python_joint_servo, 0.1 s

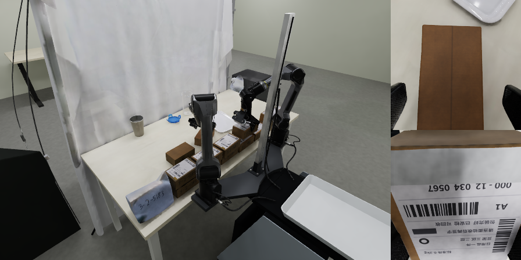R joints 51 81 -44 -10 68 -33, 140 -174 131, 1 -22 -98, 100 0 1, 78. L joints -36 111 -68 -34 30 56, 323 -10 105, 19 -45 -87, -91 -41 2, 98. Camera -414 759 815, 60 -57 -56, -69 -73 0
right.servo_j([0.899, 1.415, -0.767, -0.181, 1.181, -0.571])
right.gripper.move(0.078)
left.servo_j([-0.621, 1.934, -1.195, -0.592, 0.520, 0.974])
left.gripper.move(0.098)

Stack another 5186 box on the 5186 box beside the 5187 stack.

right.servo_j([0.899, 1.427, -0.776, -0.200, 1.186, -0.565])
right.gripper.move(0.067)
left.servo_j([-0.626, 1.932, -1.193, -0.588, 0.493, 0.964])
left.gripper.move(0.099)
